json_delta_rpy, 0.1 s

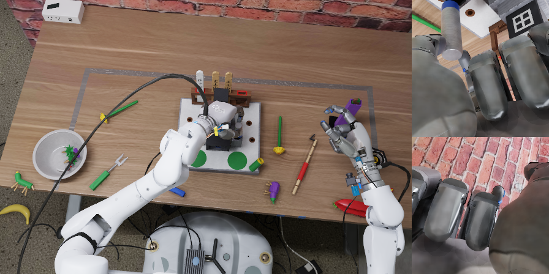R 504 -278 316, 34 91 22, -91 27 31, 34, tips -26 -142 240, -22 -183 240, -2 -142 143, 18 -144 136, 36 -150 126. L 523 -56 174, 2 -34 -94, 100 2 1, 19, tips -43 149 229, -44 177 230, -14 143 136, 7 145 130, 26 152 122. Camera -9 -10 1352, 38 4 -92, 10 -100 0

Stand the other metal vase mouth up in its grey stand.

{"right": {"position": {"x": -1.0, "y": 14.8, "z": 1.7}, "rotation": {"roll": -0.5, "pitch": -0.9, "yaw": 0.9}, "grip": 0.38}, "left": {"position": {"x": -4.8, "y": 2.1, "z": 2.5}, "rotation": {"roll": -2.7, "pitch": -0.4, "yaw": 0.0}, "grip": 0.11}}
